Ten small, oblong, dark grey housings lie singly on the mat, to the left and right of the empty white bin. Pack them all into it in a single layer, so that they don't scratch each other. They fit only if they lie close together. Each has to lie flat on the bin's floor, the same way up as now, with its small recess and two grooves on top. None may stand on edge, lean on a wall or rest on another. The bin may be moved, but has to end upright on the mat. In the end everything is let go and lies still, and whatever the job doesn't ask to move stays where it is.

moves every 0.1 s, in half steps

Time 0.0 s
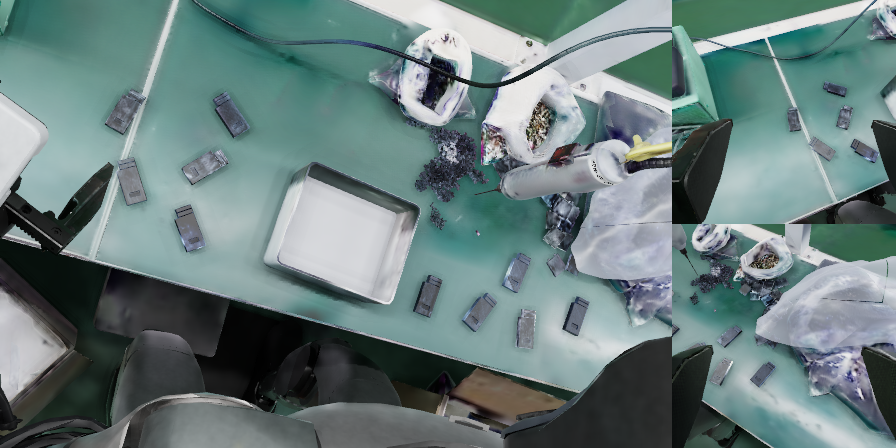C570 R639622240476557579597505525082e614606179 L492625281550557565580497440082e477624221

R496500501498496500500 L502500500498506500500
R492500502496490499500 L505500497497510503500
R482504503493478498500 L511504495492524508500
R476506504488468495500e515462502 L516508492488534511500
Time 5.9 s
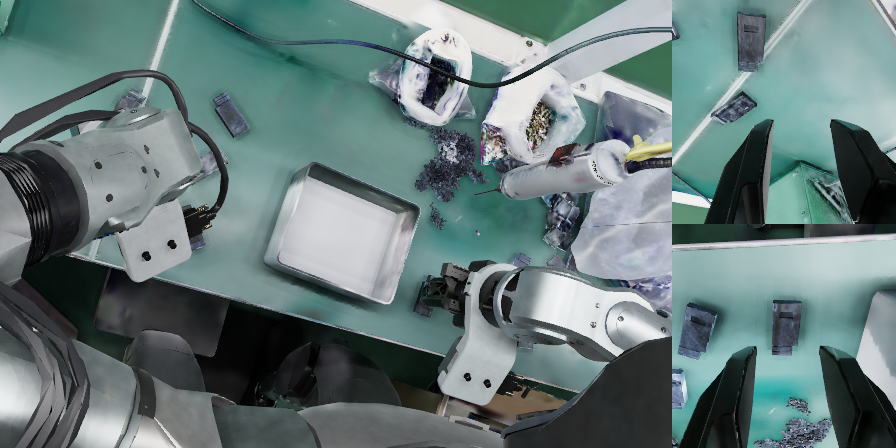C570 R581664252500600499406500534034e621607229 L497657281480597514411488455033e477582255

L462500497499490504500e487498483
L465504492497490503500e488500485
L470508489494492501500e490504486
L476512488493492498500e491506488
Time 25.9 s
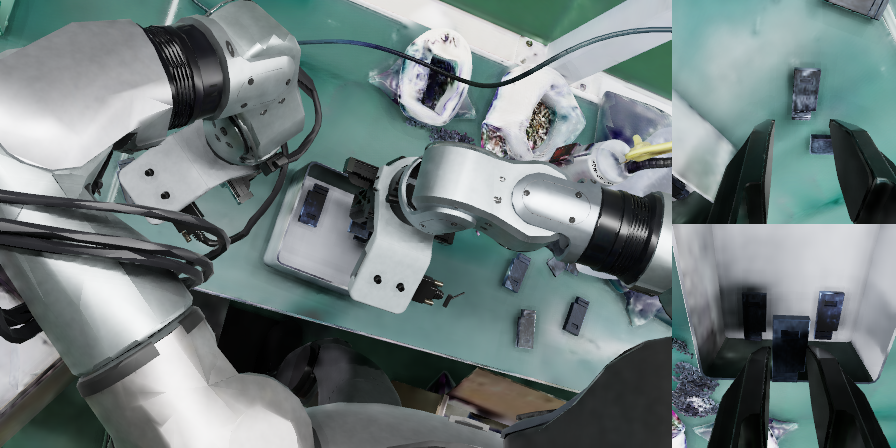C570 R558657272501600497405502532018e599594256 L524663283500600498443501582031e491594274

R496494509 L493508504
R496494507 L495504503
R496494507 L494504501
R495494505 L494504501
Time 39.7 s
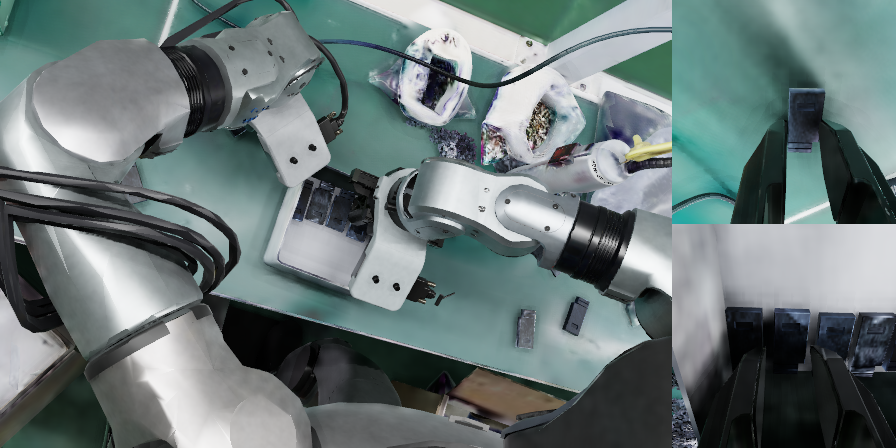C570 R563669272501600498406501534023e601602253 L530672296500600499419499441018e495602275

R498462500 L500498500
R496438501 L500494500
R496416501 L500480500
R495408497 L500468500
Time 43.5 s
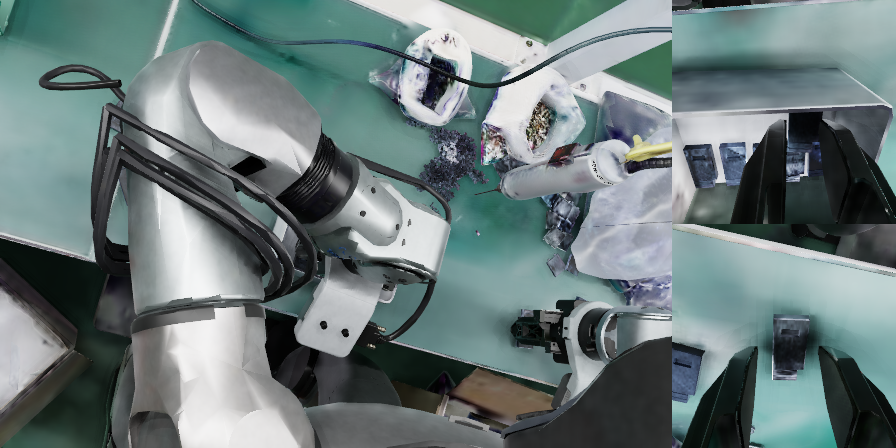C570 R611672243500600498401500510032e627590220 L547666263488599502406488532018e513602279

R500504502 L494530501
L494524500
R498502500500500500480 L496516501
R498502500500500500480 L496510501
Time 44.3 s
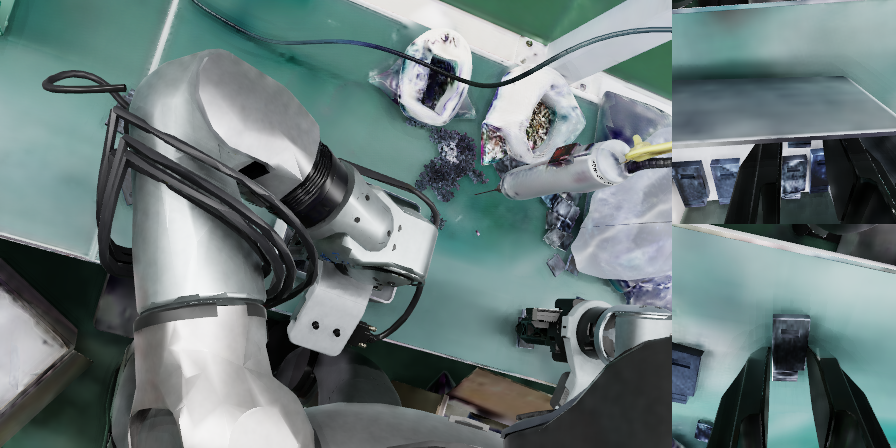C570 R611672244500600499401500510018e627590220 L547670264488599503406487532025e514603279

R498476500500500500505 L498498500
R498458500 L500492498500500500492
R481432505 L500466498498500500491
R463418509501502504500 L500442500500500500494
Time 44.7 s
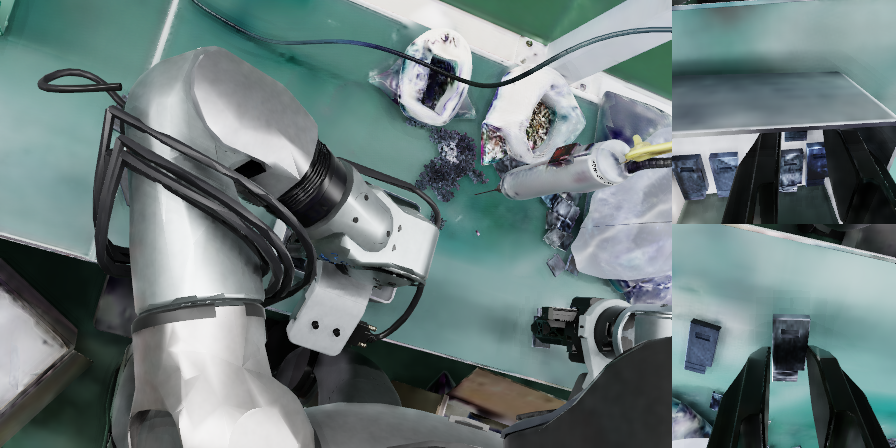C570 R611664245502600500401502510018e627586219 L547667264488599504406487532023e513602279

R428416518499506504500 L501418496
R403422523497512505500 L500406492
R372448533498514507500 L500426492496500501510e496440501
R363472537497518505500 L498452492496498501510e500450500
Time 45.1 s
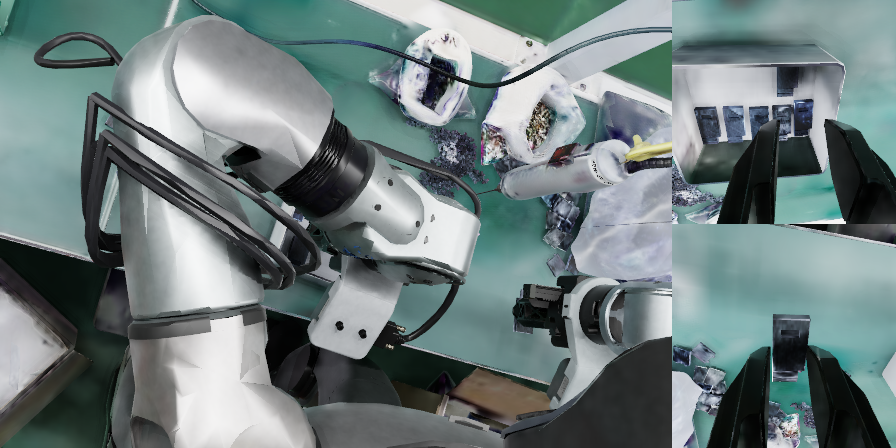C570 R595653250501600499401501514018e625585225 L547653265488599505406487532028e510593280

R358490541497520505500e465566606 L473482499494488500507
R362492543499524502500e444570611 L451496509493478498500
R374492547502524501500 L420498525497466495500
R384494548504524499500 L404500527496460493500
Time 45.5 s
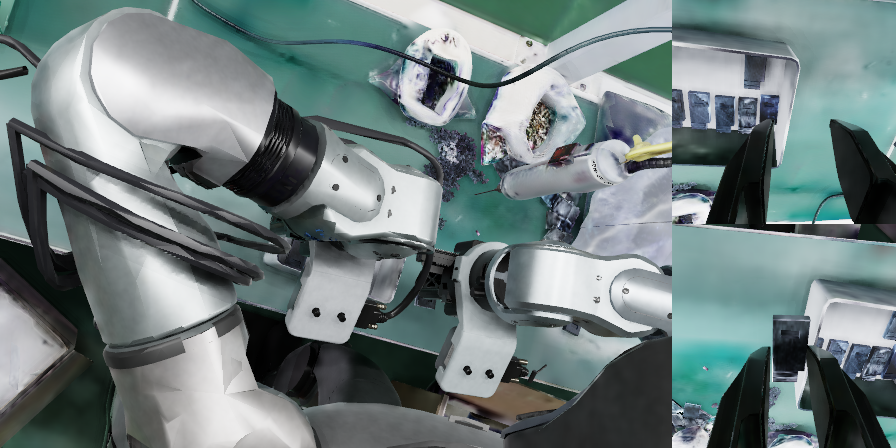C570 R570653256499600498403500523018e615596244 L537651268490599501402490515032e499589276

R415506540501522498500 L387508535498452490500
R436514533502516500500 L383514534497452488500
R469514522502512500500e462488528 L385532536499454490500
R485508514e478476520 L393548536499456490500
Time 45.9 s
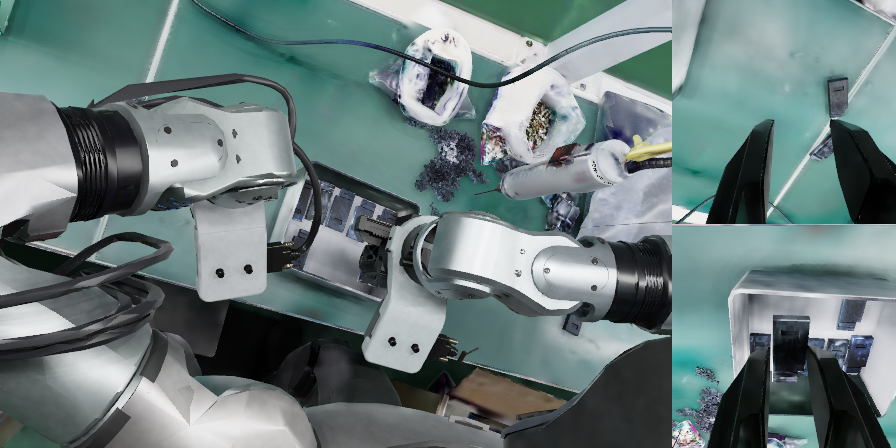C570 R560656261500600499405501531018e605599252 L517654275497600499402497483032e480586263

R497502505 L418558527499468494500
R495502497 L436558523501474496500
R494496501 L466542511500488498500
R492494502e492480508 L481526507500494500500
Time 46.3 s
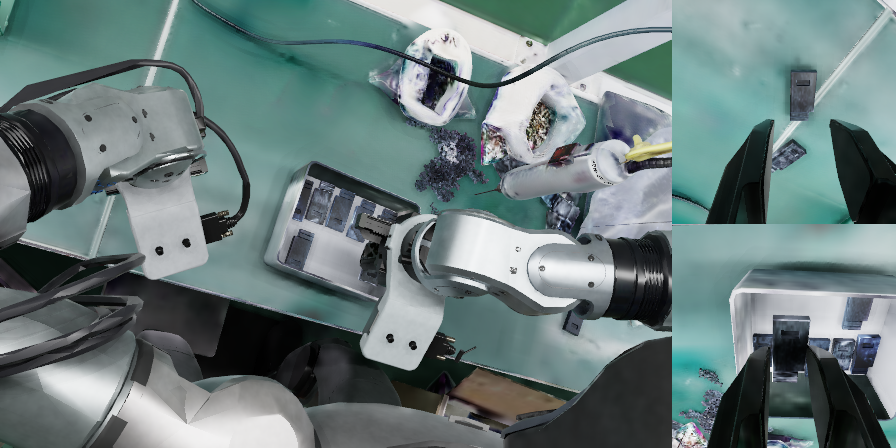C570 R560656261501600498405501532018e605597253 L507663279500600499405500469032e477587259

R493494504e492480508 L494510501
R496496501 L495506497
R497500497 L495504497
L495504497
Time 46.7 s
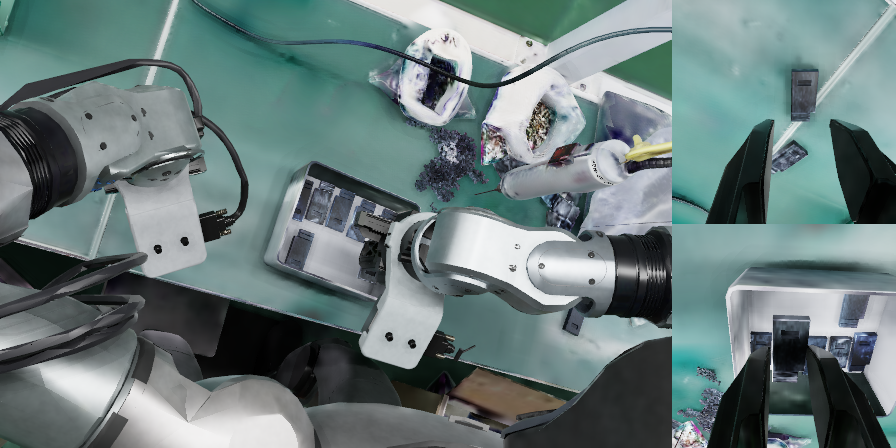C570 R560656261501600498405501532018e604595253 L507663279500600499405500470032e477587259

L495504497
hold
hold
hold
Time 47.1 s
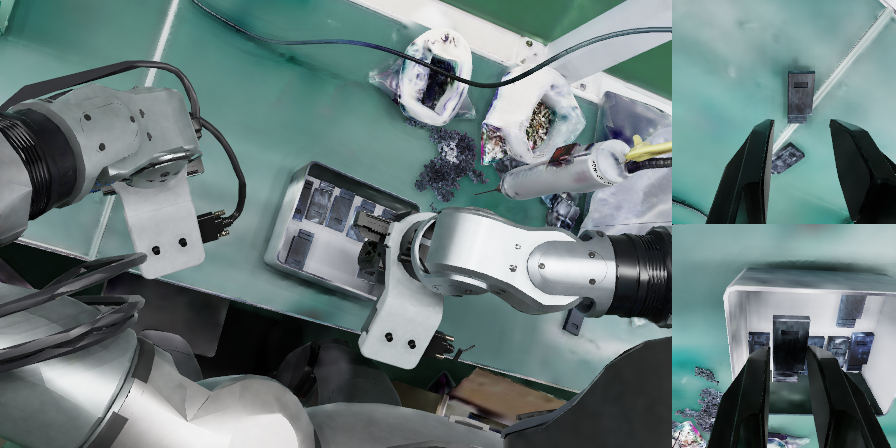C570 R560656261500600498405500532018e604595253 L507664279500600499405500469032e477588260

hold
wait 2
R502508500499500496500 L500508500
R504516499498500492500 L500516500
R510530499497502486500 L500528500
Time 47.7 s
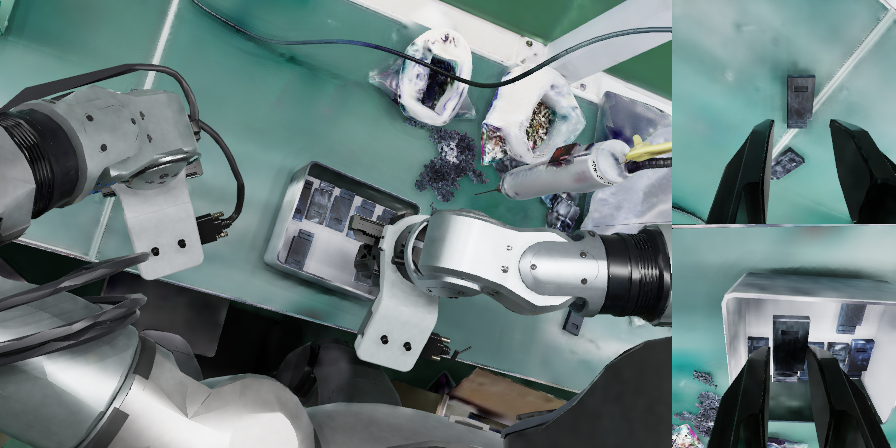C570 R559657260502600497405503531018e602596254 L507666278500600498405499469032e477588260

R515540500495504481500 L500534500502498500500
R514548498496506483500 L500532502
R512548499498504484500 L499528504
R510544499499504490500e481514505 L499518504
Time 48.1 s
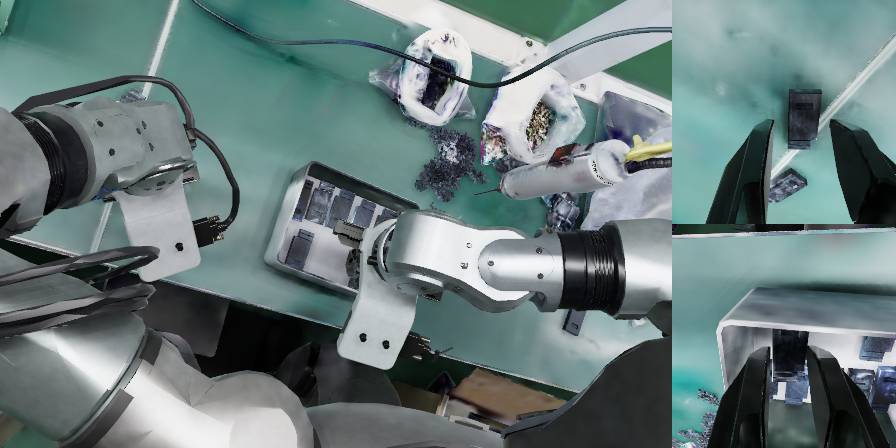C570 R560665259511599494406512532018e598599255 L507671278500600499405500469032e479591263

R506540500e484510504 L499510502
R509532502
R506524500
R504516499 L500500500500500500480
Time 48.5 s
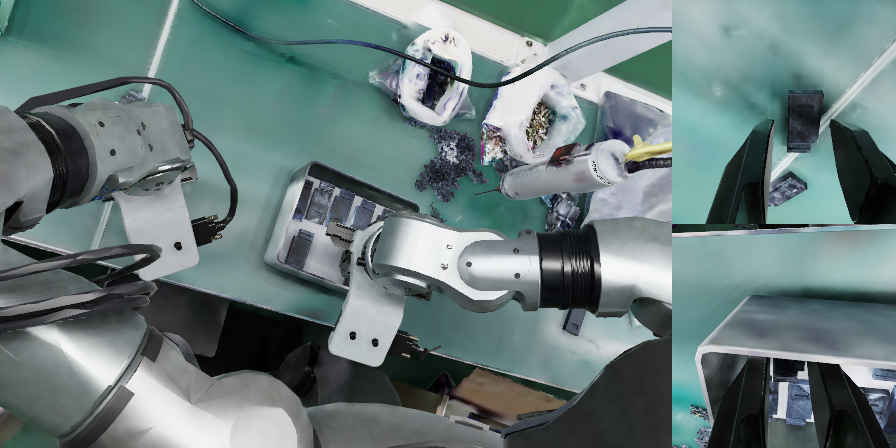C570 R561669259512599494407514533018e596601256 L507672278500600499405500468028e479591263

R502510500 L500500500498500500480
R502506501 L500500500498500500488
R502504501 L500500498498500500495
R502504501502500500514 L502492500500500500495
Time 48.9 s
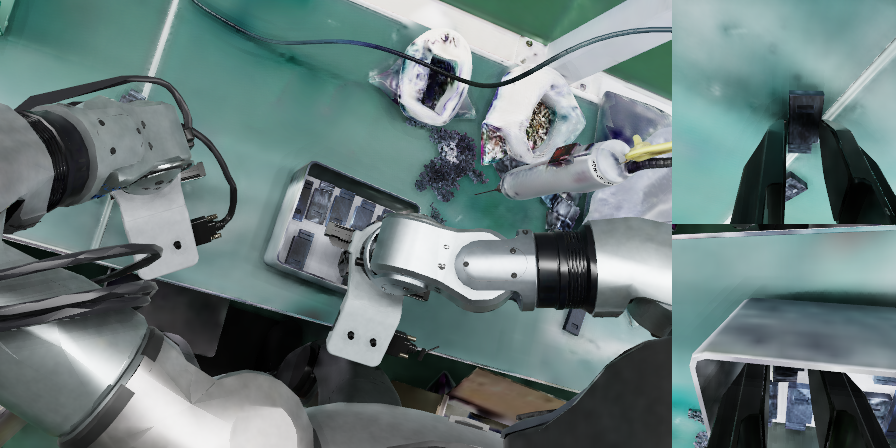C570 R561670259512599494407514533020e596601256 L507672279500600499405500469018e479591263

R502504500 L502484500500500500495
R502496501 L500466500500498500505
R500490500500500500492 L504454499
R502466500500500500491 L506442499
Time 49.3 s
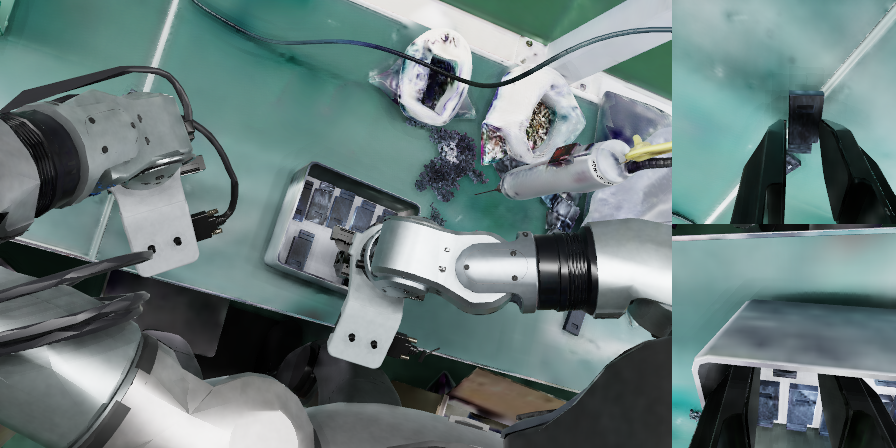C570 R561669259513599494406514533026e596600256 L506666279499600500405499467018e477589260

R500442502500500500494 L507438496
R500416500 L522438490497508497500
R497406495 L537440484497514497500
R497426495499502502510 L570450474498526499500
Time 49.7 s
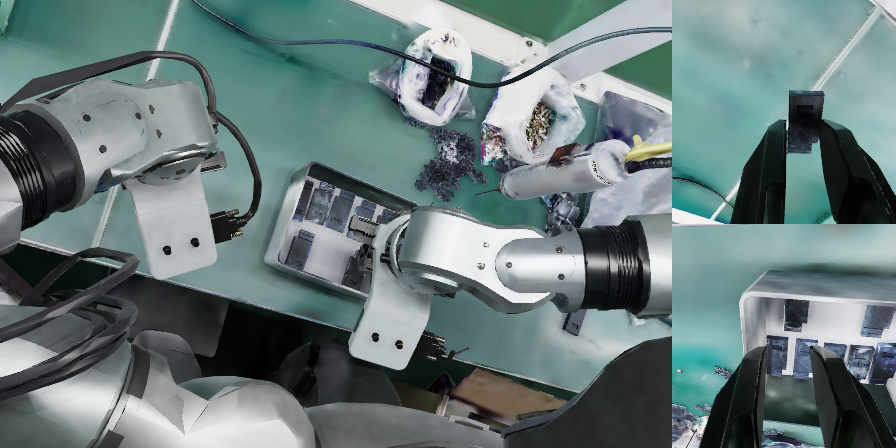C570 R562656260513599496406514532024e599593256 L509656278499600500404499473018e477586259

R498450492497502503510e502452501 L592458466498534499500
R520476491499502502507e516460492 L619474457500544498500
R543490489 L627486455500548498500
R579502478497504503500 L631494454500550498500e598544586
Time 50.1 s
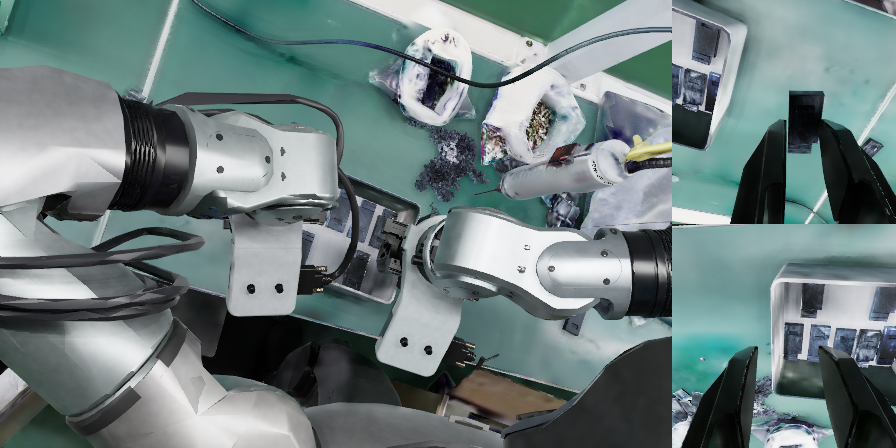C570 R567652259512599495407513535032e604586253 L530653270499600498400499503018e487588270

R597500475500502506500 L630494459500548500500e616548574
R623500473502502508500 L622498467503542497500
R632502466502498508500 L610500480507536496500
R643504463500496508500 L574510489503522497500
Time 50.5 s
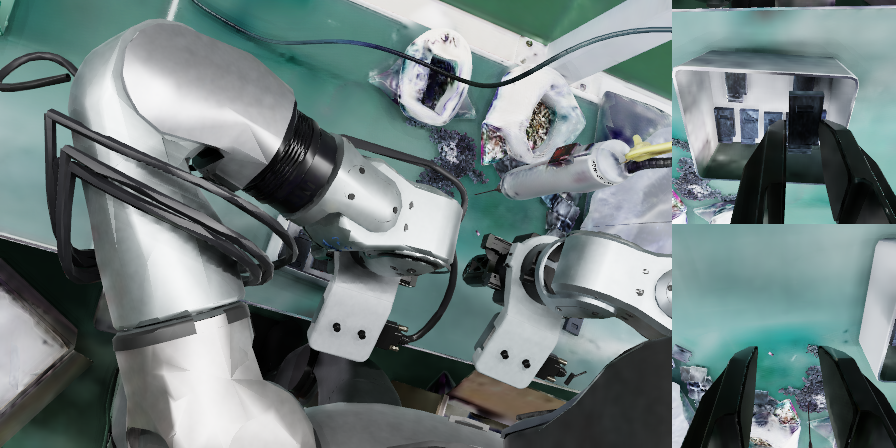C570 R589651256507600497409507540032e620581237 L550654262499600497405499530018e507595279

R646506458498496509500 L551514497503514497500
R647514462498498507500 L524510506503506497500
R643524461497498505500 L511506503
R627540465497498505500e510516458 L505500505
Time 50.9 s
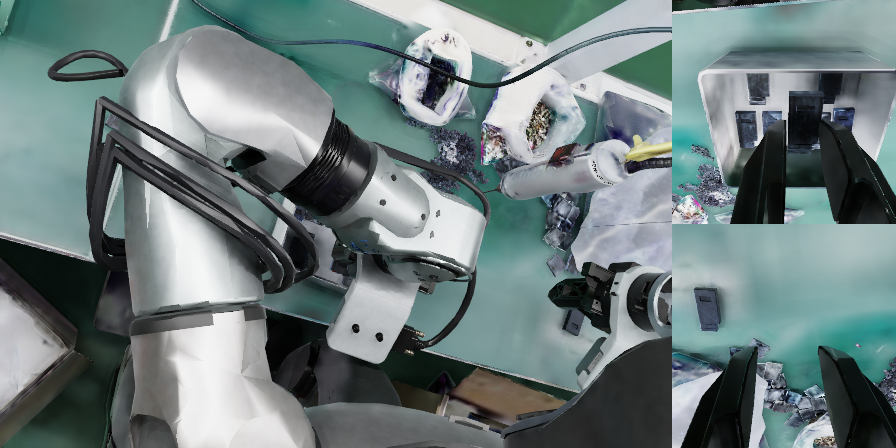C570 R613654250501600498408502540032e626578220 L554656262499600498406499533018e512597280

R616552470499500502500e508526482 L505498505e506486500
R585550486 L505498503e507484502
R563542503506502499500 L502496501
R533528502
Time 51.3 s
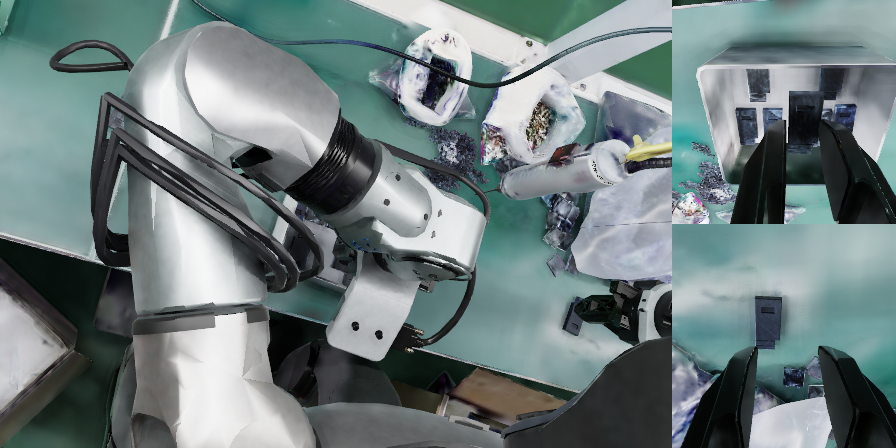C570 R625663248498600498408499539032e627583219 L554656263499600499406499534018e513595280

R522516498
R514506497
R509504494
R509502494
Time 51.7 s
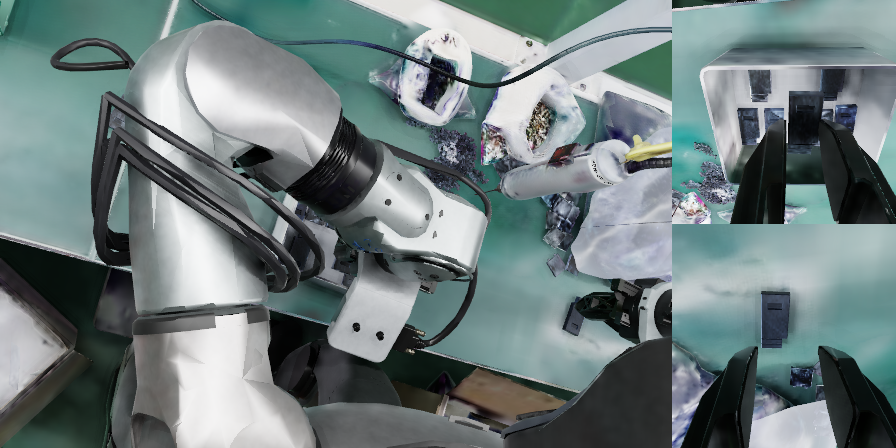C570 R626664248498600500408499539032e627583220 L554656262499600499406500534018e513595280

R509502494
R509502494
R507500494
R505500497
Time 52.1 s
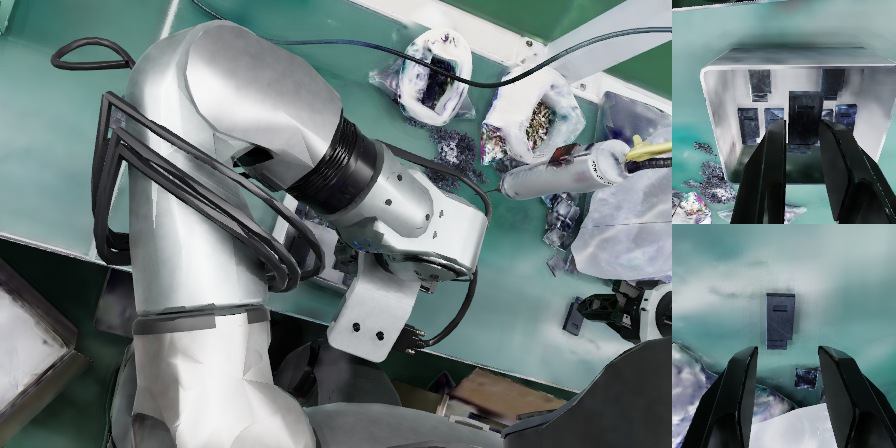C570 R627664248499600499408499540032e627583220 L554656262499600499406500534018e513595280

hold
hold
hold
hold
R501508498 L502508500
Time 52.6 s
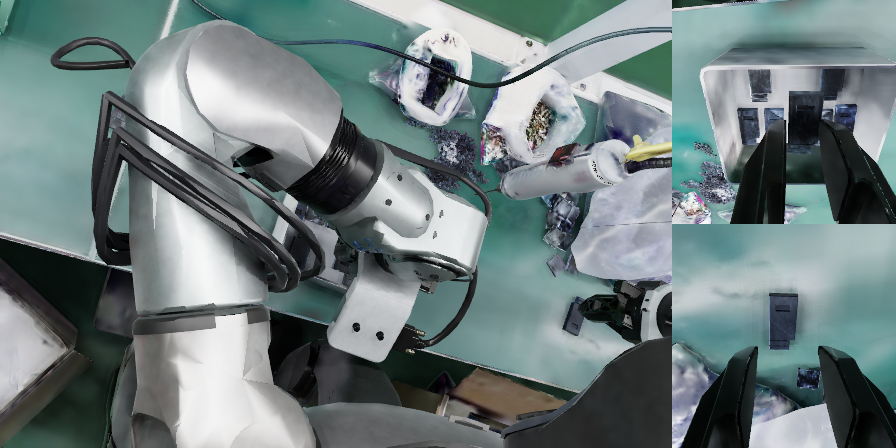C570 R627664247499600499409500541032e627584220 L554656262499600499406500534018e513595280

R503518497 L502516500
R504528499 L502532501502496500500
R505534503 L503544503
R505532505 L502550501
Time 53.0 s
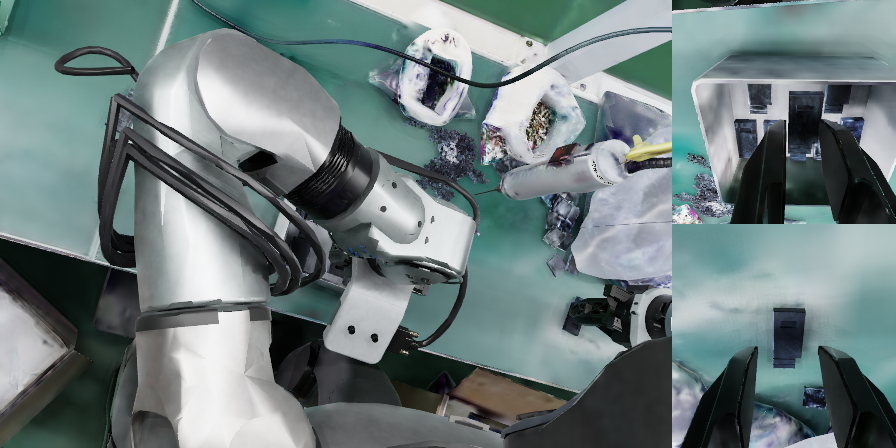C570 R628669246499600498409500541032e627586221 L554661262499600498405500532018e514598280

R503528505 L500550502502498500500
R501518504 L498546500
R501510504 L498542500
R501504504 L500532500
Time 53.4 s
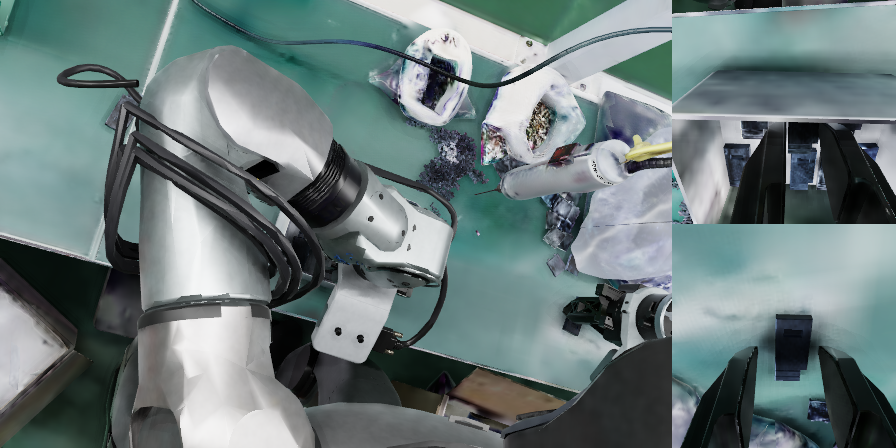C570 R628672247499600499409500541032e627588222 L554668261499600498405500531018e515602279

R499502502 L500524502
R498502500500500500480 L500516502
R498502500500500500480 L500510502
R498502500500500500488 L500506500
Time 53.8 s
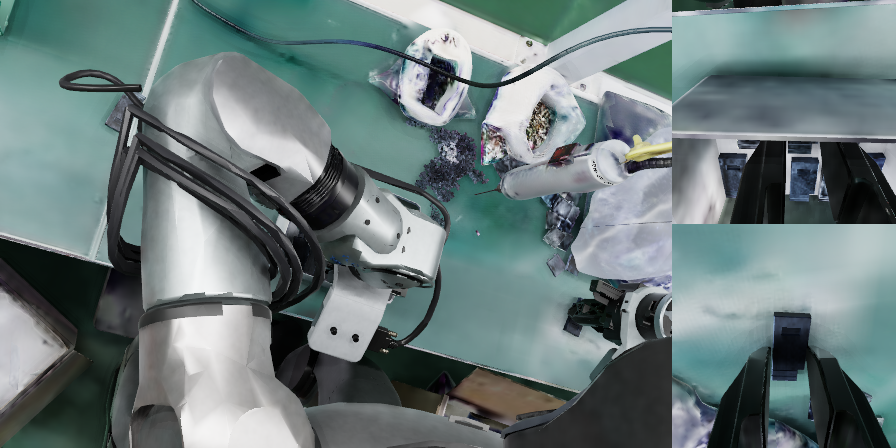C570 R628672247499600499409500541018e627588223 L554670261499600499405500531018e516604279

R496502501500500500495 L500504500
R498496500500500500495 L500504500502500500516
R498490500500500500495 L500504498500500500516
R498476500500500500505 L500502498500500500527
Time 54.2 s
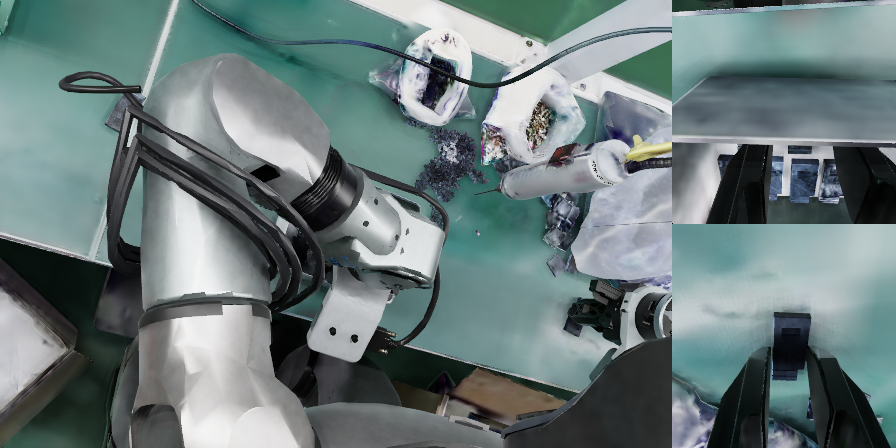C570 R628671247500600499409500540018e627588222 L554671261499600499405500531036e516604279

R500464500 L500502498500502500518
R498454500 L500502500500500500526
R495448503 L500500500500500500518
R494446501 L504500499500500498511
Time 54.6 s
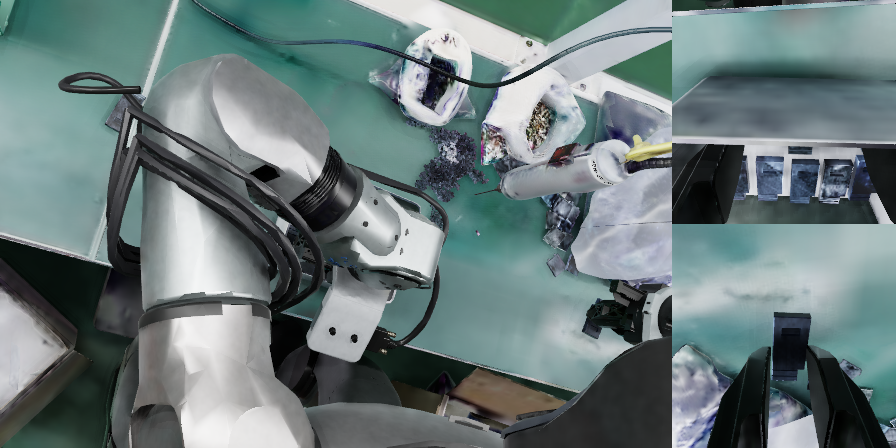C570 R629664247501600499409501541018e627583219 L554671261500600499405500531064e516604279

R494444501
R481448505 L500496500500500500467
R465450509 L500490500500500500467
R432460515501498504500 L500466500500500500479
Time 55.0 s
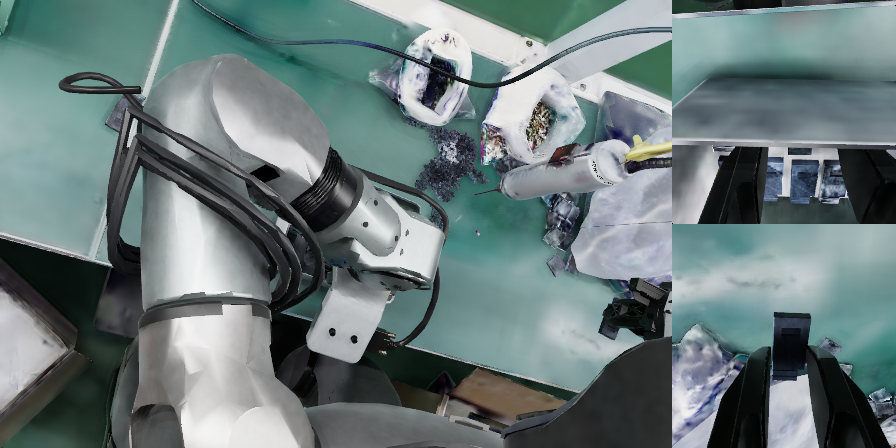C570 R626655247502600498409502540018e626580217 L554670261499600499405500532035e515604279

R406468520501496504500 L500440500
R375480528501494504500 L501416498e483464506
R359488532501494504500 L500404494e483456504
R342492536501496504500e496536565 L496420499
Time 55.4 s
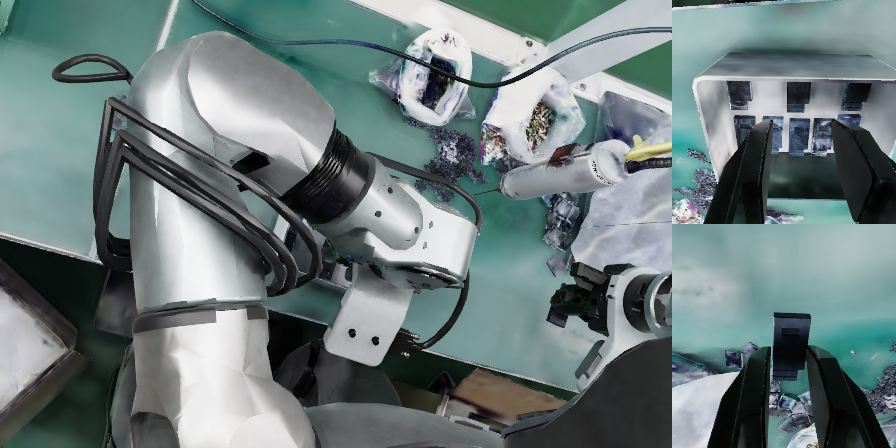C570 R606653251501600497407502536018e625581222 L554657262500600500405500531033e512598280

R340492535503498503500e485550586 L486444503
R339488539505498503500 L460474521496504501500
R345484542507498502500 L439486536498506500500
R362490533502500501500 L415494555498510500500
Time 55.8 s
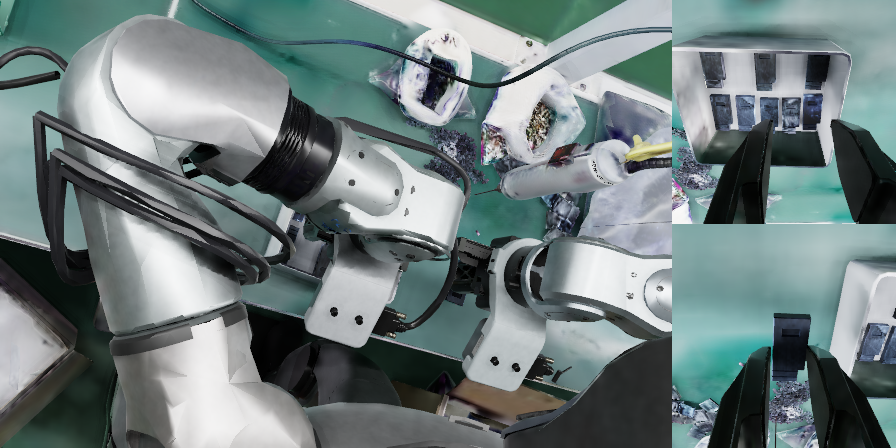C570 R577653257500600498405501530018e619590240 L546652267499600499405499531033e503592278

R378494531 L401498565500514500500
R408504528502504500500 L386498579500514500500
R428512527 L380498580500516500500
R462512520 L379508583498516500500
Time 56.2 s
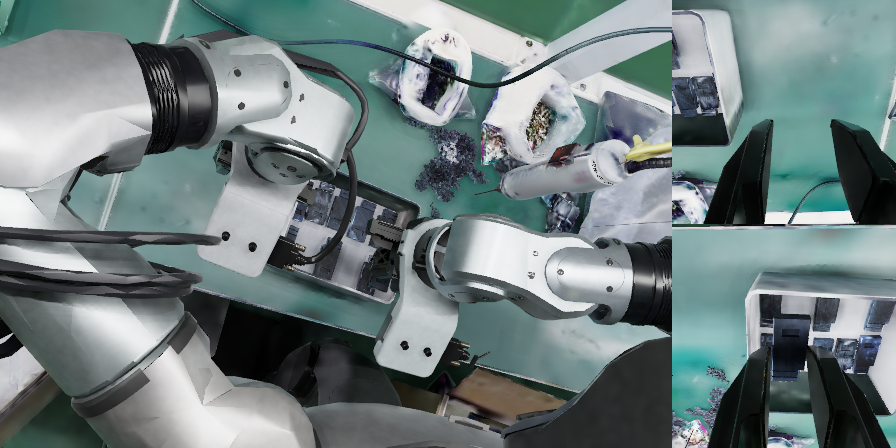C570 R561655260500600497405501530018e606596252 L527652281500600500407501537033e488588271

R481510513 L380518580498516500500
R496502509e492484508 L390538571499512502500
R493498506e492480508 L399548565499508504500
R495494503 L427550547
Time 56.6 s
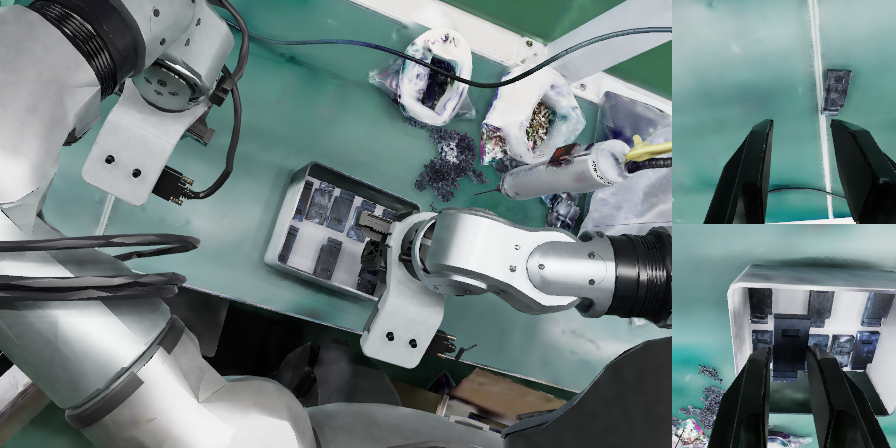C570 R561656261501600499405502532018e604595253 L510659292501600498410502544033e485590269

R494496500 L449544536e503530505
R494494501 L474526521e500522500
R492494502 L489510515
R494494501 L499496513
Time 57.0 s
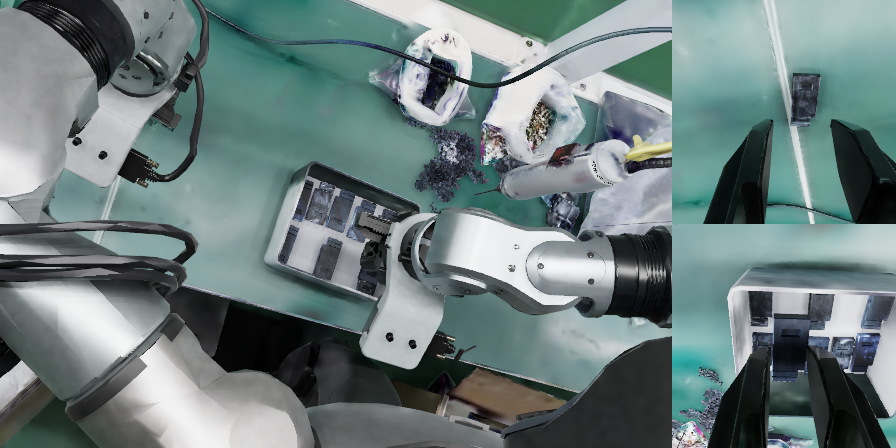C570 R560656261501600498405502532018e604594254 L506664295499600498411500545033e486594270

R494494501e497488503 L497498505
R496496501 L497498503
L497498503
R501504496
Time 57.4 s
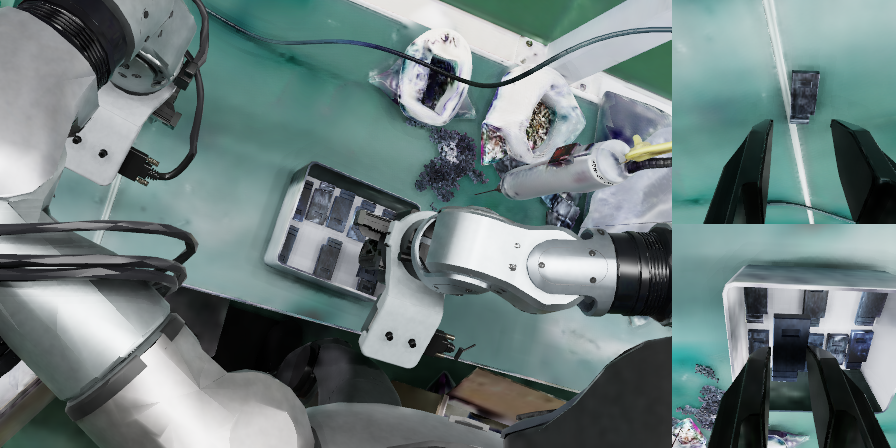C570 R560656261500600499405501532018e603593254 L506664295500600499410500545033e486594270

hold
hold
hold
hold
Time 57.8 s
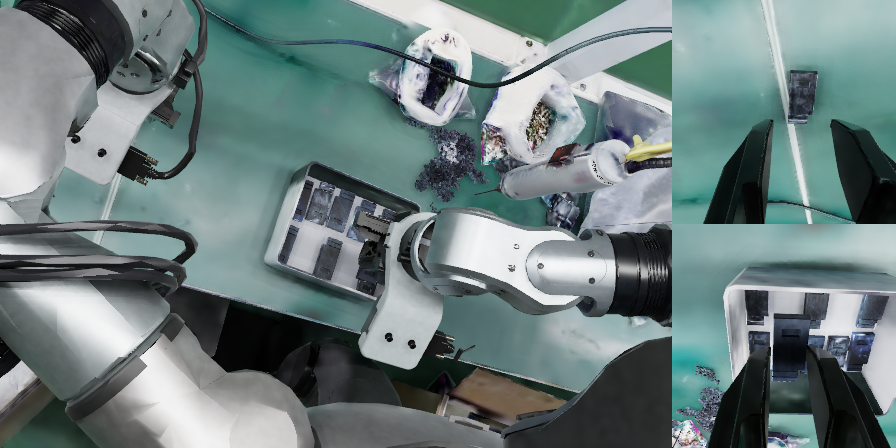C570 R560656261501600498405501532018e603593254 L505664295500600499410500544033e486594270

hold
R500506500 L500508500502502500500
R500514500 L500516500
R500528502 L498528500
R503538505502504500500 L500534500
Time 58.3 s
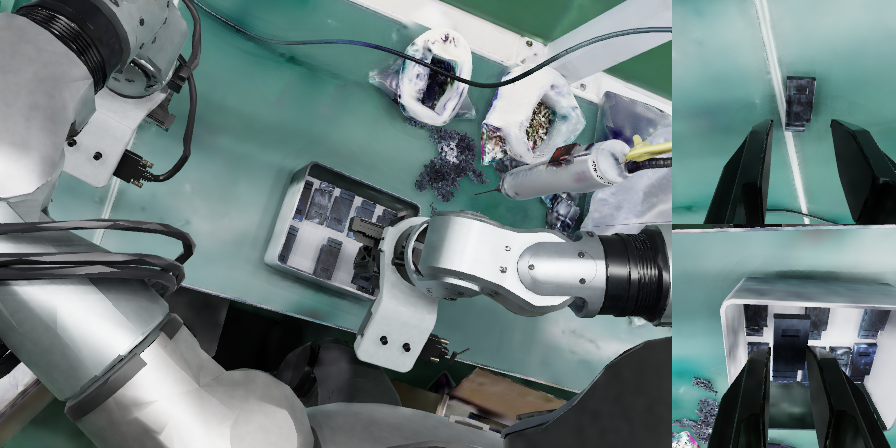C570 R559659260500600497405501532018e603595254 L505667295500600499410500544033e486595270

R503542505 L502534500
R503544503 L500530502
R501538504 L500520502
R503536503 L500512502
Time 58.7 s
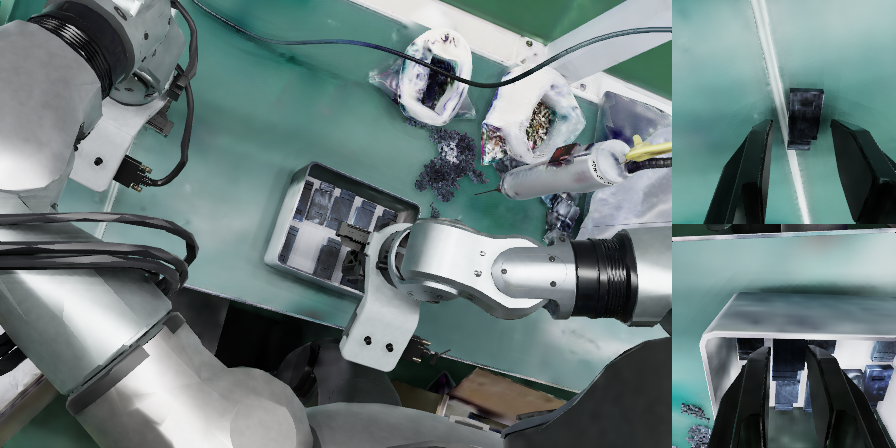C570 R559666259500600497406501533018e601599254 L505671295500600499411500545033e487598270

R503526505 L500506500
R503520503 L500504498
R503512505 L500504498498502500479
R503508505 L500502498498502500479
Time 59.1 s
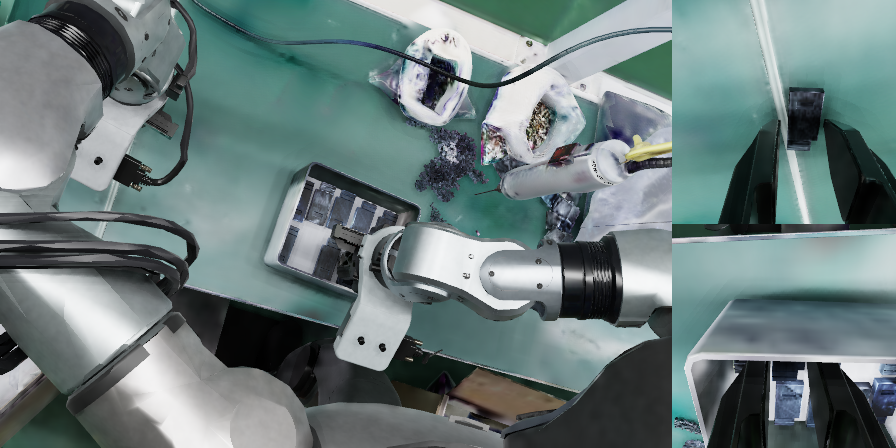C570 R559669259500600497406501533018e601601254 L505672295500600499411501545021e487598270

R503504505 L500502498498502500488
R501502504 L500500498500502500495
L500498498500502500495
L500494498500502500495
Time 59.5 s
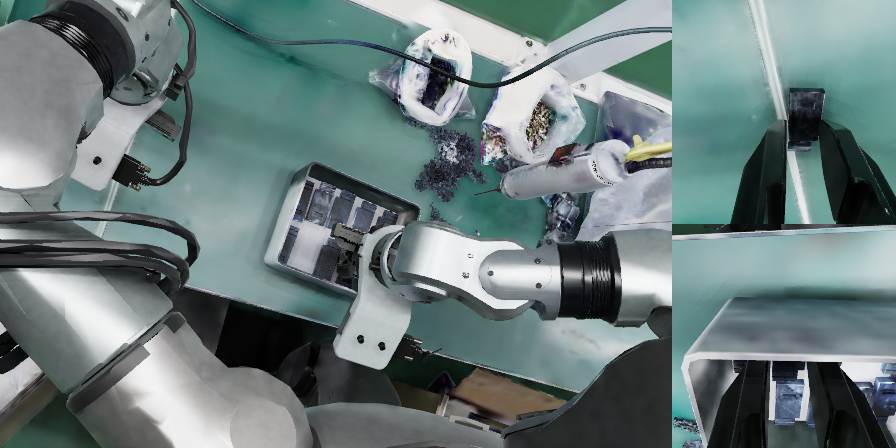C570 R559669260500600498406501533018e601601254 L505672295500600499411501545018e487597270

R500502502502500500514 L500476500500500500505
R500502502502500500505 L500458502
R500496500 L518434491
R500490500 L536420478499498496500
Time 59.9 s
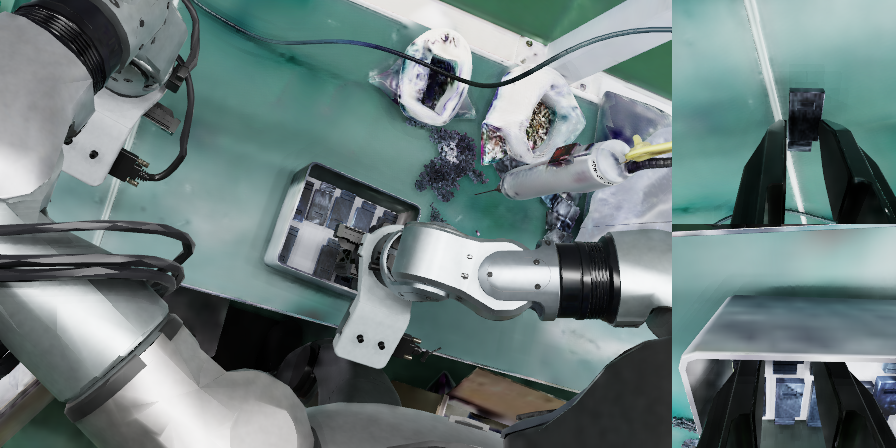C570 R559669260500600499406501533023e601601254 L504664295498600501411498545018e485594269

R500468500 L567418456497496495500
R500446502 L588422440495494495500
R498416500 L614450421494492493500
R497398495 L622476411495488495500
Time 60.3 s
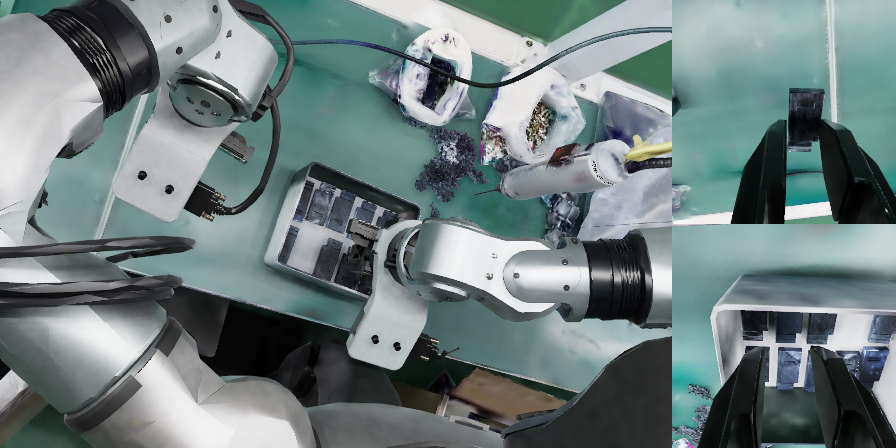C570 R560660261501600500406501533023e603596253 L518653286498600501410498543018e485590269

R515400492 L626494404495488495500
R532414488 L627494408495486497500e554538540
R566448483496500501510 L615498417497486497500e569544542
R588474480496498501510 L607500425497486497500
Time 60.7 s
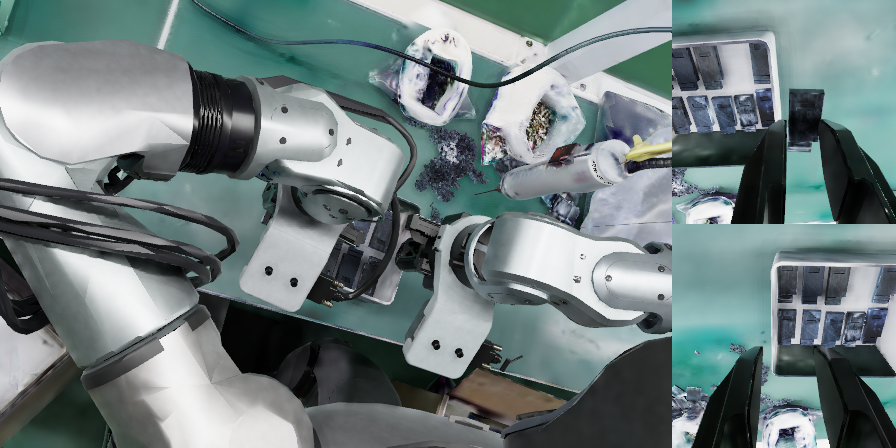C570 R569647260501600500406501535029e611587248 L540653271499600499408499539018e495595275

R611492476496496501506 L579506447501486498500
R619500474497494503500 L557516458500488498500
R620504476498492500500 L526516481500490500500
R614508479498494500500 L513510495e518492506
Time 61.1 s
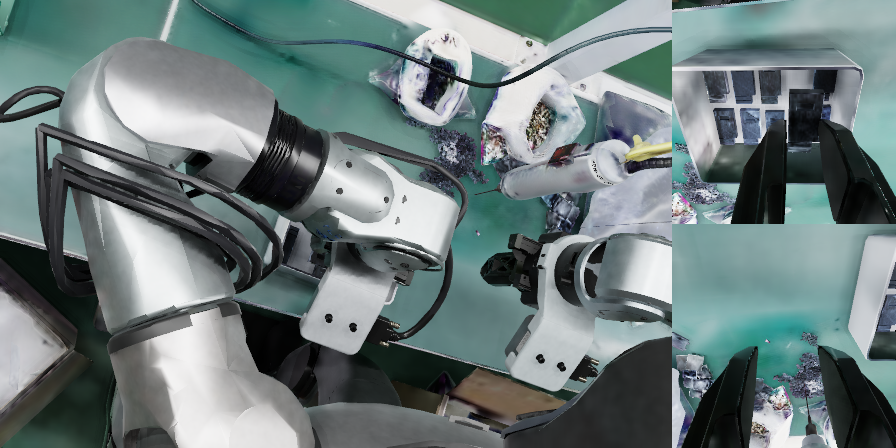C570 R590646257500600500406500535032e623582231 L549655264499600499406499535018e505600278

R591514483498494500500 L504504501e509482504
R575522487 L504502499
R541520492 L502502491
R524514496 L503498495
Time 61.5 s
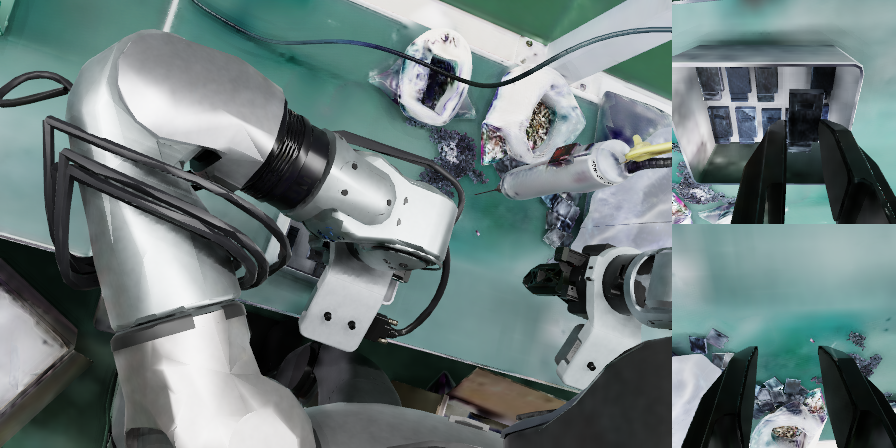C570 R601649255500600499405500532032e625581224 L548656265498600500406498534018e506598279

R508506498 L505496495
R506504499 L505496495e504488501
R503502497 L503496497e504488501
R503502497
